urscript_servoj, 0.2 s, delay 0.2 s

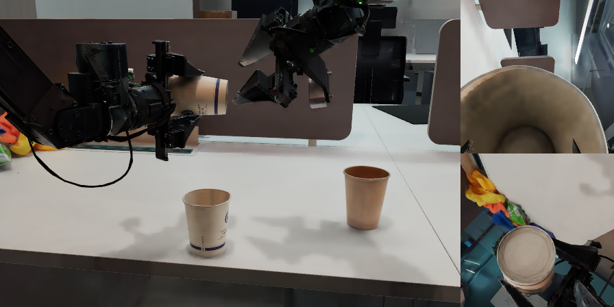R joints 30 93 84 -26 -28 114, 370 6 255, 37 77 -52, -79 -4 -62, 75. L joints -31 85 35 52 -4 -84, 389 81 225, 89 -46 1, -5 -6 100, 62. Camera -325 -90 339, 95 16 -27, 16 -99 0
servoj([0.5250, 1.6174, 1.4597, -0.4551, -0.4839, 1.9863]) # right
rq_move(38) # right
servoj([-0.5370, 1.4792, 0.6164, 0.9062, -0.0721, -1.4625]) # left
rq_move(75) # left

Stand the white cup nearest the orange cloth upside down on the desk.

servoj([0.5720, 1.6860, 1.4689, -0.3805, -0.4270, 2.0240]) # right
rq_move(54) # right
servoj([-0.5377, 1.4789, 0.6170, 0.9126, -0.0732, -1.4634]) # left
rq_move(80) # left
